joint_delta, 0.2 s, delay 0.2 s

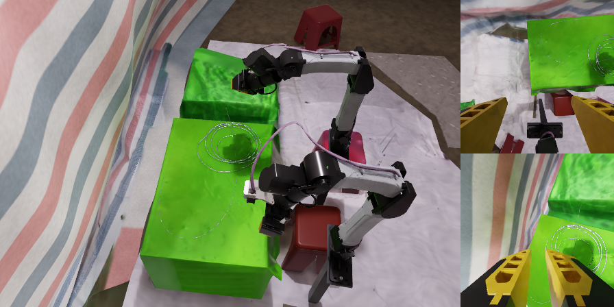R joints 11 89 90 -45 22 72, 429 -212 288, 73 -24 -64, -67 -42 -61, 20. L joints 14 77 98 -84 7 10, 272 275 302, 45 -2 -89, 2 -100 3, 94. Camera 283 762 1192, 10 -60 -80, -99 -17 0

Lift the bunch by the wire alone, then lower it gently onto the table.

R419546480489385465506 L500500500500500500501
